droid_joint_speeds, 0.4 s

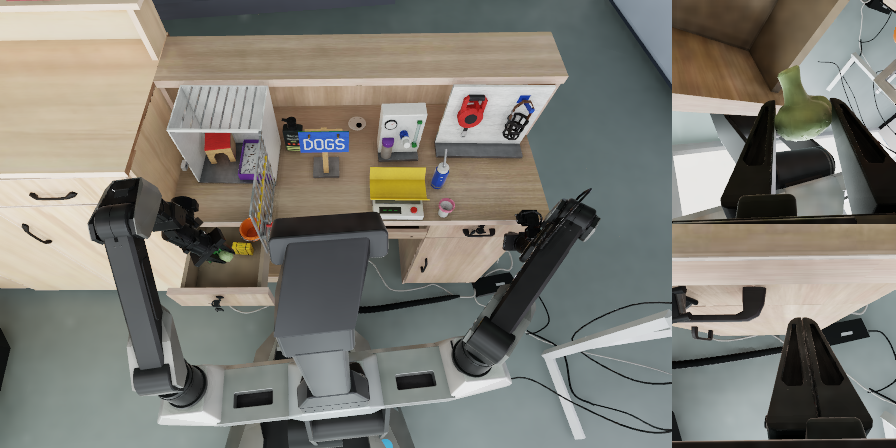R joints -45 155 -50 -61 32 -27, 336 -585 -41, 71 -7 -70, -9 -100 0, 0. L joints 2 132 -59 13 -26 -27, 314 261 47, -3 -46 -89, 49 -78 38, 32. Camera -109 -16 997, 46 -3 -89, -10 -100 -2

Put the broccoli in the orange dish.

[0.00, 0.00, 0.00, 0.00, 0.00, 0.00, 1.00, -0.08, 0.00, -0.53, 0.54, -0.31, -0.66, 1.00]
